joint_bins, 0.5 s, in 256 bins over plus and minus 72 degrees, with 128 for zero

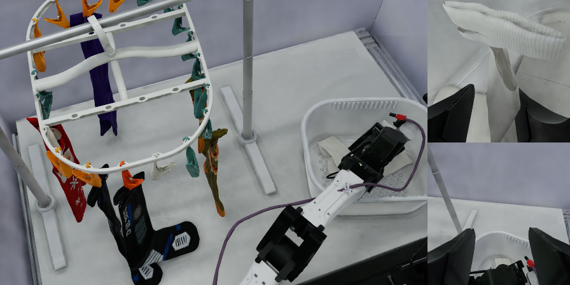R joints 10 38 73 -31 0 0, 218 -266 457, 98 17 8, 17 -99 0, 56. L joints -65 159 144 -17 -15 13, 343 -310 58, 59 -63 -50, -81 -49 -33, 41. Camera -130 296 1097, 51 -18 -84, -34 -94 0

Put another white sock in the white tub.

129 128 128 128 129 128 175 128 127 127 126 129 125 151
